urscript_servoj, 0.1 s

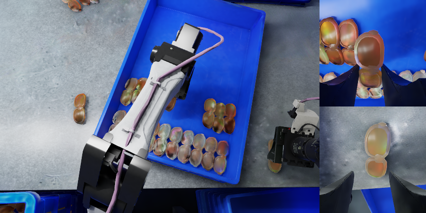R joints -45 100 68 -46 -9 -36, 233 -375 52, 25 -2 -97, -14 -99 -2, 55. L joints -25 126 112 -59 0 -7, 420 -48 88, 27 -12 -96, -31 -95 3, 34. Camera 163 17 706, 33 -4 -94, -1 -100 4
servoj([-0.7891, 1.7522, 1.1801, -0.8070, -0.1636, -0.6353]) # right
rq_move(93) # right
servoj([-0.4354, 2.2039, 1.9551, -1.0304, -0.0083, -0.1234]) # left
rq_move(155) # left

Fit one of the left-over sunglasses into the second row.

servoj([-0.7854, 1.7497, 1.1940, -0.8085, -0.1651, -0.6352]) # right
rq_move(92) # right
servoj([-0.4412, 2.2256, 1.9153, -0.9988, -0.0317, -0.1316]) # left
rq_move(187) # left
